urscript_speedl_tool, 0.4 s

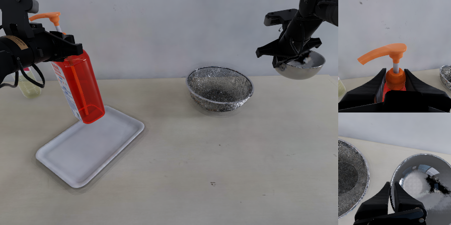R 320 308 572, 6 87 48, 99 -10 5, 10. L -250 187 475, 17 20 97, 99 0 -17, 35. Camera 457, -1 66 75, 100 2 0

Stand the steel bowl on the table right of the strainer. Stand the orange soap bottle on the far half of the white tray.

speedl(in_tool([-0.085, 0.004, 0.157, 0.00, 0.01, 0.01]), a=5) # right
rq_move(255) # right
speedl(in_tool([-0.074, 0.100, -0.009, -0.18, 0.02, 0.05]), a=5) # left
rq_move(255) # left
